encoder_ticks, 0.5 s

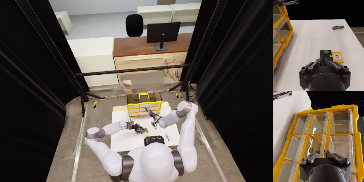R joints 41 69 -130 102 41 -15 49, 595 -64 198, 81 48 -34, 30 17 94, 16. L joints -3 -48 79 -83 -48 -3 27, 420 -10 45, 1 -76 -65, -100 -2 1, 13. Camera -80 74 1383, 63 -3 -78, -9 -100 -3
2517,2836,567,3209,2515,1874,2611,16,2009,1499,2951,1106,1505,2012,2357,13

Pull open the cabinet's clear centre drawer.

2517,2823,558,3267,2514,1837,2652,7,2009,1499,2951,1106,1505,2012,2357,2
